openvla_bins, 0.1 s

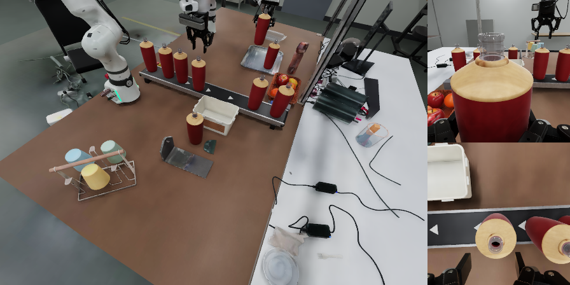R -74 -486 929, -8 59 80, -90 -39 20, 60. L 329 -785 1209, -35 87 -35, -93 -31 17, 77. Camera 772, 6 -59 -81

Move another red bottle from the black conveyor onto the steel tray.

128 128 128 128 128 128 173 131 131 137 128 128 128 107
